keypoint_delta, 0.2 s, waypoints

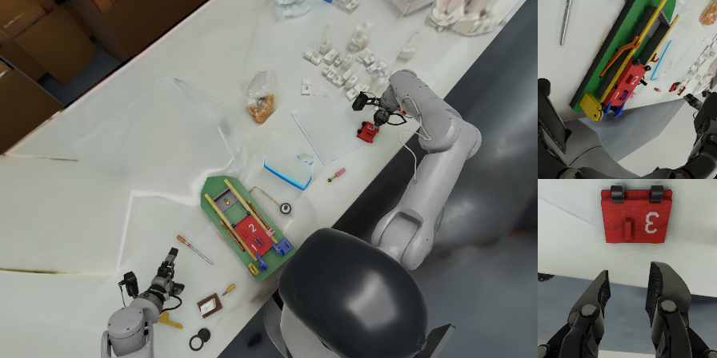R 451 1071 578, 2 100 -1, 52 0 85, 35. L -289 948 10, 19 75 64, 5 -66 75, 119. Camera 1186, 0 95 30, 100 0 0

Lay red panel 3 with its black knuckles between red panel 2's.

R499506500503500503498500495 L500500500500497503500503497
